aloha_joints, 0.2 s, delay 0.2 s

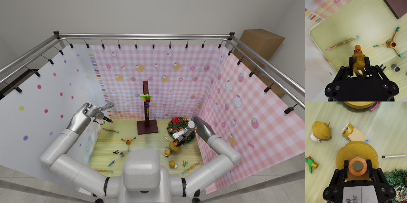R joints 114 61 -130 -90 40 -14 75, 361 -247 139, -23 46 -86, 88 47 2, 37. L joints -140 55 137 -86 -83 63 -33, 498 345 287, 35 -15 -92, -52 -85 -6, 22. Camera -113 -31 1173, 69 0 -72, 0 -100 1
[-2.447, 0.967, 2.383, -1.500, -1.448, 1.107, -0.574, 0.31, 1.998, 1.062, -2.278, -1.568, 0.700, -0.247, 1.309, 0.52]

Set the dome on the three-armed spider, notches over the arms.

[-2.448, 0.967, 2.383, -1.500, -1.448, 1.107, -0.574, 0.15, 1.927, 0.716, -2.230, -1.544, 0.951, -0.022, 1.039, 0.33]
